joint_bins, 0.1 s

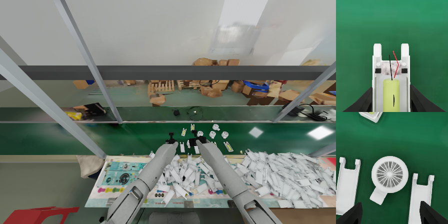R joints -11 -17 22 81 -37 -54 -19, 628 -177 114, 48 7 -87, 12 -99 -1, 59. L joints 19 8 -38 -68 55 39 -44, 632 32 76, 49 3 -87, 2 -100 -2, 37. Torso joints -141. Base. Camera 157 62 927, 74 0 -67, 0 -100 0

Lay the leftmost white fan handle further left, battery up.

123 130 130 122 120 130 113 169 127 131 128 125 129 129 132 0 128 128 128 128
